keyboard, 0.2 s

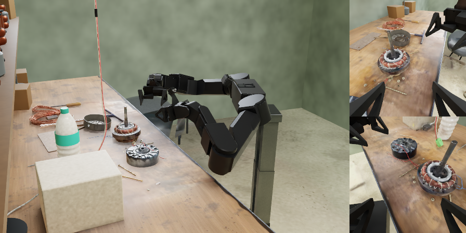R -117 607 1856, -11 47 -88, -99 0 12, 99. L -54 594 1673, -72 32 61, 65 0 76, 70. Base. Camera 756, 0 34 94, 100 0 0

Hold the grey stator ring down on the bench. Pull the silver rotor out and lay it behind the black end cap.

B 9 4 -0.4
